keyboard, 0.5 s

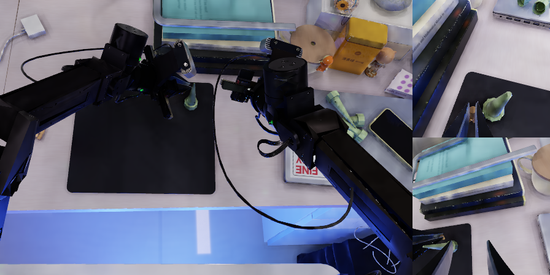R 167 703 416, -16 65 74, 96 28 -4, 37. L 44 803 452, 78 59 23, 29 0 -96, 7. Camera 849, 10 92 38, 99 -11 0

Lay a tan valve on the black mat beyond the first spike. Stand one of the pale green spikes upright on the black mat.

R> d63 f2 w5 k14 e10 j8 L> d4 f6 z11
